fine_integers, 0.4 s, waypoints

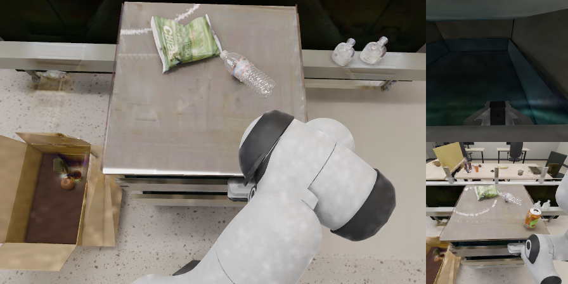R 371 -182 -120, 77 0 -64, 0 -100 -1, 0. Camera 146 -36 901, 31 0 -95, 1 -100 0
37060,-18173,-12048,-28387,51,-13302,0

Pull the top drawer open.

33319,-18256,-12122,-29192,14,-11494,0
